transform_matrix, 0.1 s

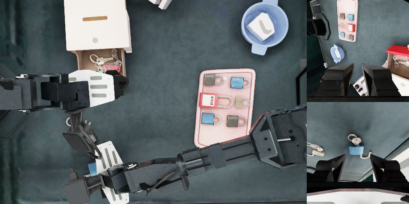R -195 160 46, -14 50 -86, -96 -27 -1, 54. L 24 82 215, 9 -63 -77, 1 77 -63, 16. Camera -2 16 869, -2 0 -100, -1 -100 0
right matrix: 0.235 -0.962 -0.136 -0.195 -0.823 -0.271 0.499 0.160 -0.517 -0.005 -0.856 0.046; gripper: 0.054
left matrix: -0.996 0.011 0.093 0.024 -0.051 0.774 -0.632 0.082 -0.078 -0.634 -0.770 0.215; gripper: 0.016

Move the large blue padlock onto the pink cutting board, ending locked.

right matrix: 0.230 -0.964 -0.131 -0.194 -0.832 -0.265 0.487 0.163 -0.505 -0.003 -0.863 0.029; gripper: 0.055
left matrix: -0.996 0.012 0.092 0.025 -0.049 0.774 -0.631 0.082 -0.079 -0.633 -0.770 0.215
